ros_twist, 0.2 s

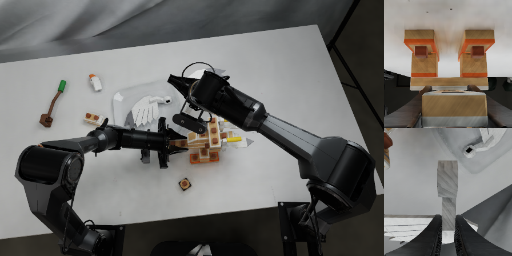R 339 -31 247, 53 10 -84, 41 84 35, 12. L 263 26 72, -3 -86 -50, 100 -3 0, 31. Camera -20 -13 840, 40 1 -92, -11 -99 -6

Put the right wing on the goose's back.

right_twist: {linear: {x: -0.030, y: 0.010, z: -0.026}, angular: {x: -0.43, y: 0.00, z: 0.52}}
right_gripper: {position: 0.000}
left_twist: {linear: {x: 0.000, y: 0.000, z: 0.000}, angular: {x: 0.00, y: 0.00, z: 0.00}}
left_gripper: {position: 0.000}
